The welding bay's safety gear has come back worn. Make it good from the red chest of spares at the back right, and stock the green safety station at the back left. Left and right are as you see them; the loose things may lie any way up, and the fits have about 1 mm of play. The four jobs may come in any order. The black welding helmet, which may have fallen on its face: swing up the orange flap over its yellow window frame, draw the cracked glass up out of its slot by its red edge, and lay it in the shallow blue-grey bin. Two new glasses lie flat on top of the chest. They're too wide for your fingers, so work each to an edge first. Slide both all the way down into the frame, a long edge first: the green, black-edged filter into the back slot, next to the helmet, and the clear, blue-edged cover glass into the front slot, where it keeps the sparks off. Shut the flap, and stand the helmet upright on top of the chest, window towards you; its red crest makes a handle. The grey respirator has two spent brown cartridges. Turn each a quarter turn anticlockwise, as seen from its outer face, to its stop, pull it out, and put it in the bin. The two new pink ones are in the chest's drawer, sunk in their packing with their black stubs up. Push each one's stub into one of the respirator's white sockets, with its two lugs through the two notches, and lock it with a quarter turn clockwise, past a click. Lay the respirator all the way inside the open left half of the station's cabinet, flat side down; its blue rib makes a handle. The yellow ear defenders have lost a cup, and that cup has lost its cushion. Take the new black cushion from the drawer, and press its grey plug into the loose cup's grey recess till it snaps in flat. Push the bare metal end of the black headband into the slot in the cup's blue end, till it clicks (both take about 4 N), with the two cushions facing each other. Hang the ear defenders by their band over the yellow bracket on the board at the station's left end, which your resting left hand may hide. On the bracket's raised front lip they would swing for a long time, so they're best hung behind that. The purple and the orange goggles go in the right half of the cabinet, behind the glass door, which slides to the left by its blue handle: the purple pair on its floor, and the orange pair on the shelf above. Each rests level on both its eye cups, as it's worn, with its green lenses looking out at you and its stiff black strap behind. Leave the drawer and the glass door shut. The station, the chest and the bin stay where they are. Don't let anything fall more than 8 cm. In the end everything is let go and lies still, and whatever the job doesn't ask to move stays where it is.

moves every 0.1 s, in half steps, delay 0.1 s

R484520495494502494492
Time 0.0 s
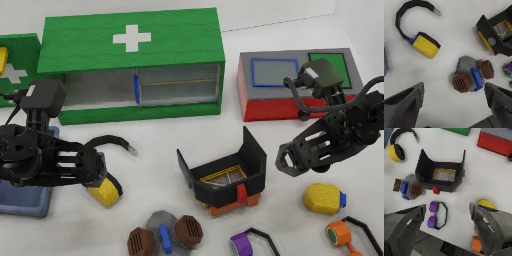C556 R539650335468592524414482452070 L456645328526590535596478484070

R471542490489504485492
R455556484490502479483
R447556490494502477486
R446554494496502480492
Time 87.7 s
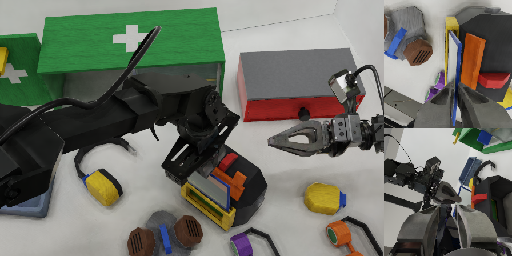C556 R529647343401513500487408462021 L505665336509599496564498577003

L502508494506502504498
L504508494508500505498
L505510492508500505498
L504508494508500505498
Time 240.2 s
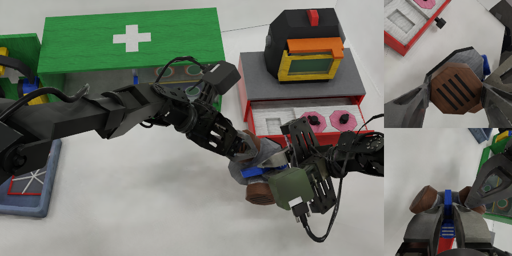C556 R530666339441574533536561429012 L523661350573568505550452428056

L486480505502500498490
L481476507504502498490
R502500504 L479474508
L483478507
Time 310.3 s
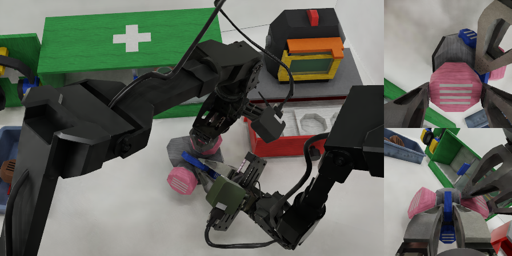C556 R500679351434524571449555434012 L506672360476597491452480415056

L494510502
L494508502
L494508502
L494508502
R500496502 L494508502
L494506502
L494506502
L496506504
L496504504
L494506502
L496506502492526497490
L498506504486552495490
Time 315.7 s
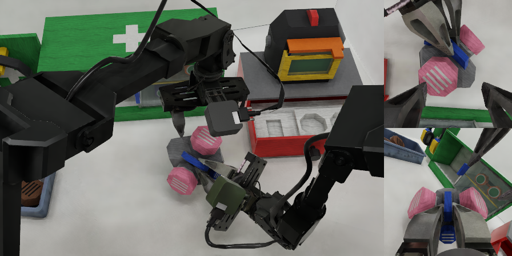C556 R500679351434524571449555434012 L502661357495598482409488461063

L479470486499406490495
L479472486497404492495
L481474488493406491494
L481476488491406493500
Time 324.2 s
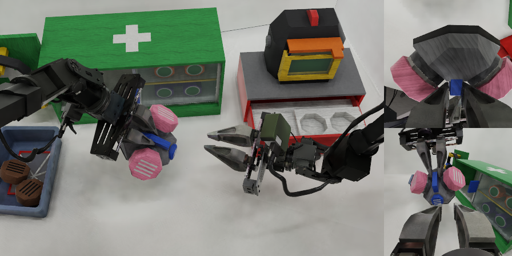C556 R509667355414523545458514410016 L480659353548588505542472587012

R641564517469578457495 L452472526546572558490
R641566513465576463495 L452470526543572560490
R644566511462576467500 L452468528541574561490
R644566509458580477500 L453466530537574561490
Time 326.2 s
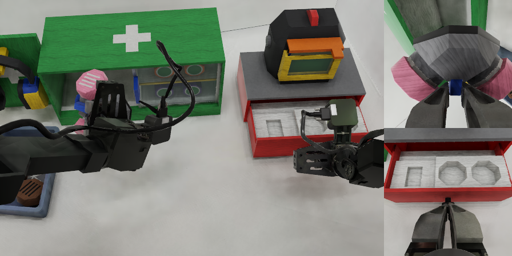C556 R563690365499576565400502497000 L451658368453548574470570435012

L490546505480568575490
L488552505476568572490
L488556503474568570490
L488564503475570566490
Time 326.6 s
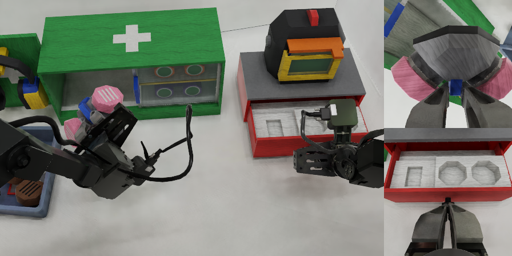C556 R563690365499576565400502497000 L450667370468541585421538452012

L490570501475574562490
L490562497478562548490
L492552495483550537490
L499532492490530521490
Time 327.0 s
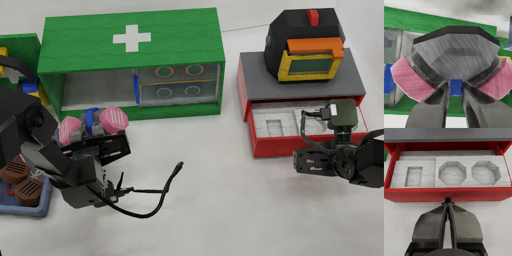C556 R563690365500576565400502497000 L448677371487546588402505483012

L499516490495514510490
L499506490498506502490
L499504490
L495506490
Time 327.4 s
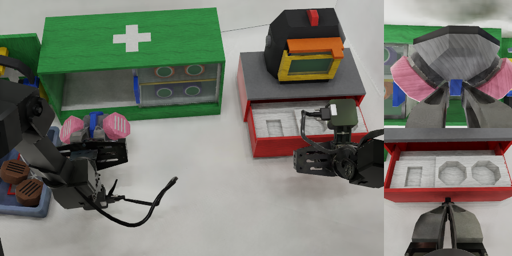C556 R563690365500576565400502497000 L449679371492546588401501490012

L495506490
L495502492
L496502496
hold
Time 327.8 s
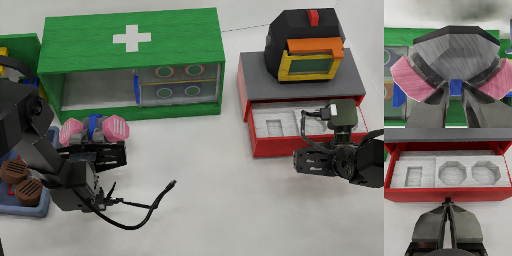C556 R563690365500576565400502497000 L448679370492547588400500490012

hold
hold
R501500518 L498502528
R497500534 L495500558502500500490
R498500552 L492500582
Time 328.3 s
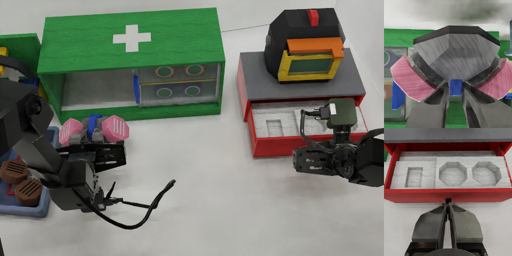C556 R563690367499576564400502496000 L448680373492548588401501490012

R499500560 L493496592506500502490
R498500552 L494496578
R499498558 L496494578506500500490
R497496566 L495492586
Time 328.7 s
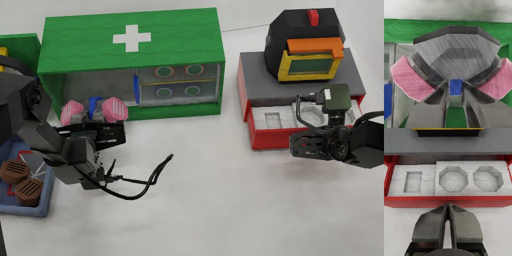C556 R562691375499577564400503496000 L446681386491546588401501489012

R497496560 L496492576
R497494562 L496492578506500502490
R497496562 L496490580506500502490
R499494560 L496488578508500501490
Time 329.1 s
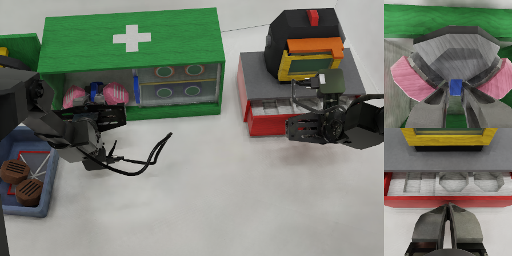C556 R562691385500577564400503496000 L446682398491545589401501489012

R500496546 L495488568506500500490
R499494536 L495488558
R500496526 L498488550
R502492524 L499486544
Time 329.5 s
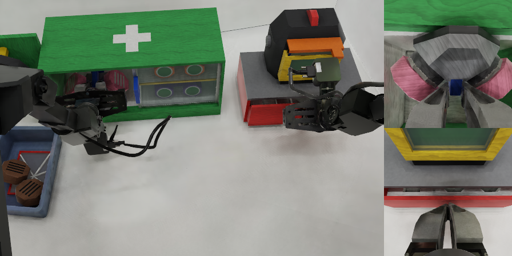C556 R561691390500577564400503496000 L445683406490545589401501489012

R501492518 L499484534
R501492518 L500488530
R500492520 L498490528506500502490
R502492522 L498490528
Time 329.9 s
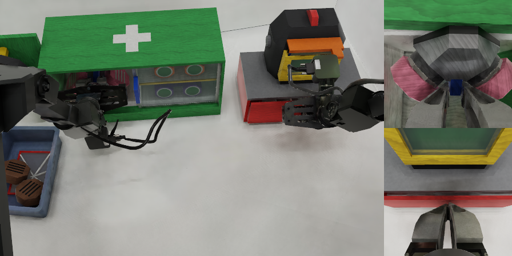C556 R561691392500577564400503496000 L445683409491545589401501489012

R502492522 L498492526
R502492520 L498494524
R503492518 L498496522
R503492516 L499496518
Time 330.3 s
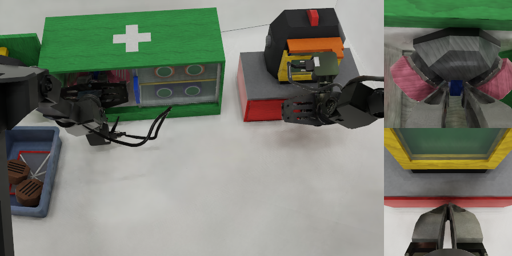C556 R561691394500577564400503496000 L445683412490543590401501489012

R503492514 L497498512
R503492510 L497498510
R503492508 L497496510
R501490510 L497496510500500500514
R501492510 L497496510500500500509
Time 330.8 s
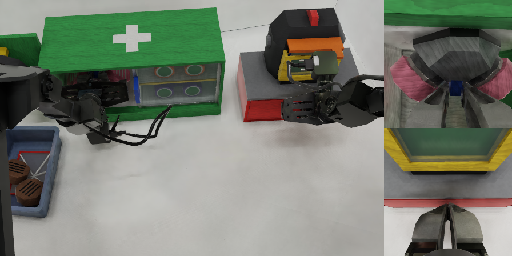C556 R561691394500577564400503496000 L445683412490543590401501489013

R501492508 L498498506500500500506
R503492508 L502492506
R502494506 L502494504
R502494506 L502494502
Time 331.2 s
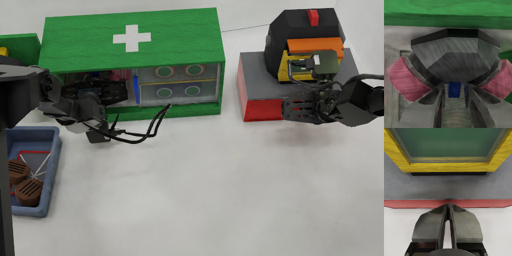C556 R561691394500577564400502496000 L444684413490543590401501489020

R502494506
R501494508
R502494506 L502494502
R502494506
R502494506
R502494506
R502494506
R502494506
R502494506 L502496502
R502494506
R502494506 L502496502
R502494506
R502494506
R502494506
R502494506
R502494506
R502494506
R502492506
R502494506
R502494506
R502494506
R502494506
R502494506
R502494506
R502494506
R501476492502500502500 L504494474
R500458476 L508492448
R500452470502500502514 L512490427
R501468464498500500513 L513494413
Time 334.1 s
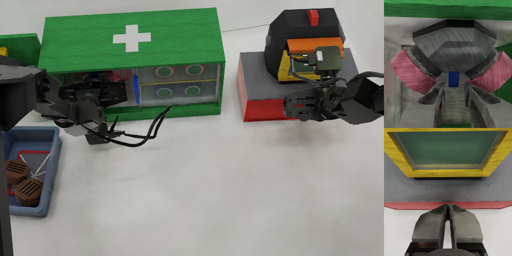C556 R562685394499575566400502497003 L445680408490541591401501489020

R497488468496498500510 L507498436
R494494469494498502517 L505502434
R493492467496498502516 L504504424
R493492467496498502509 L506504424
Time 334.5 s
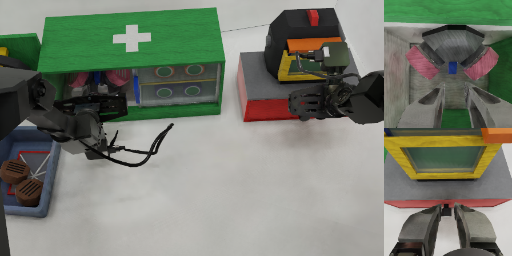C556 R563681391500576566400502497027 L446678397490541591401501489020

R493492465496498500517 L507502430496502500511
R491490463496496500517 L507500438496502500511
R493494467496498502509 L502506454496500500507
R492496469494498502517 L501506458496500500517
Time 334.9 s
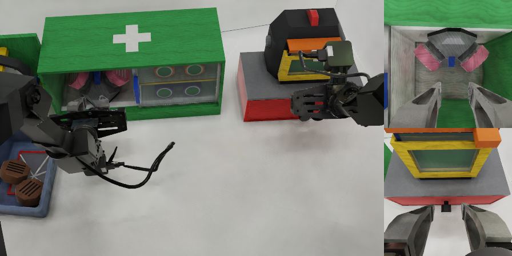C556 R563678389500575566400502498044 L447676388491540591401501490030

R492498469494498500516 L501506458494500500516
R493498467494498502509 L503504460494500500509
R492500473 L503508468
R492506477 L502510472494500500515
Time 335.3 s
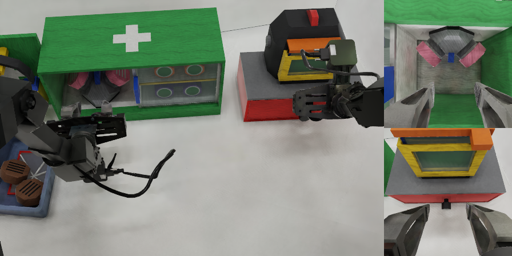C556 R563675387500576565400502498059 L448674384491540591401501490045

R492512479 L500512474494500500515
R491512481 L498512474496500500509
R491512481 L500514472
R491512481 L500512472
